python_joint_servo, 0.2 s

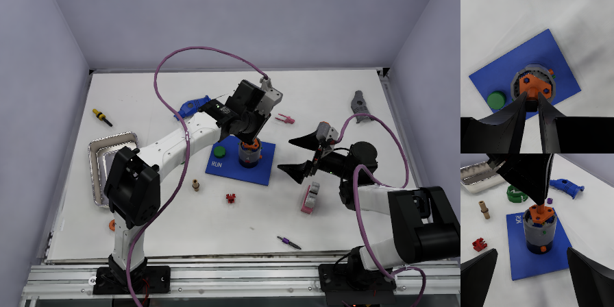R joints 6 83 22 62 -58 -1, 307 -127 158, 43 90 -1, 90 -43 0, 85. L joints -43 112 98 -36 -1 1, 372 -30 158, 47 -44 -77, -68 -74 0, 14. Camera -155 47 969, 50 -1 -87, -1 -100 1
right.servo_j([0.103, 1.453, 0.377, 1.080, -1.011, -0.017])
right.gripper.move(0.085)
left.servo_j([-0.746, 1.948, 1.717, -0.635, -0.013, 0.012])
left.gripper.move(0.014)

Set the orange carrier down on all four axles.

right.gripper.move(0.086)
left.servo_j([-0.744, 1.945, 1.704, -0.629, -0.007, 0.013])
left.gripper.move(0.000)
